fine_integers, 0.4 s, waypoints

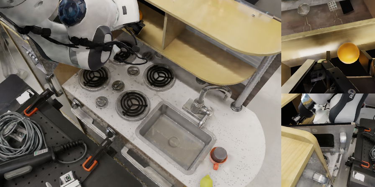R 696 86 281, 69 17 -70, -4 98 19, 54. Camera 239 -364 913, 37 34 -87, 68 -74 0
69638,8638,28127,463,23651,2488,5390

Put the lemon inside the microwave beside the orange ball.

63817,5216,29931,870,24691,1757,5451
